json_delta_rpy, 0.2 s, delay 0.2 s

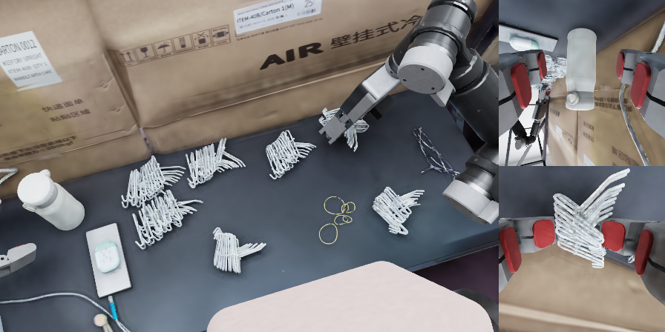R 478 -303 48, 18 8 -98, -40 92 0, 31. L 422 402 94, 37 -76 -54, 90 44 0, 106. Camera 82 36 897, 38 -11 -92, -29 -96 0

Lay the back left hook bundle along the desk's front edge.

{"right": {"position": {"x": -20.4, "y": 43.6, "z": 4.6}, "rotation": {"roll": -0.1, "pitch": -0.4, "yaw": 16.7}, "grip": 0.02}}
